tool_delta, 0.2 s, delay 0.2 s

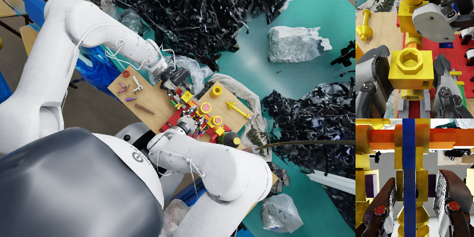R 90 797 90, 56 59 58, -71 -1 70, 43. L 42 795 155, 69 25 -68, -70 -1 -71, 46. Camera 985, 0 100 8, 100 0 0

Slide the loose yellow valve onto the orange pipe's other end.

R500500500500500500457 L502500506500500500455
